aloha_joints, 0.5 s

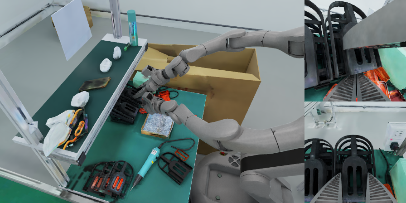R joints 17 -35 -78 -79 104 -28 -47, 768 -134 105, 70 3 -71, 3 -100 -2, 55. L joints -10 13 91 -55 -99 5 13, 739 -135 33, 67 -50 -54, -37 -86 34, 0. Camera 426 727 983, 19 -67 -72, -96 -27 0
[-0.181, 0.226, 1.594, -0.967, -1.723, 0.092, 0.228, 0.00, 0.297, -0.618, -1.368, -1.387, 1.817, -0.483, -0.820, 0.46]

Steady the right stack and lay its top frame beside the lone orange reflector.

[-0.181, 0.226, 1.594, -0.967, -1.723, 0.092, 0.228, 0.00, 0.321, -0.883, -1.298, -1.668, 1.918, -0.553, -0.881, 0.12]
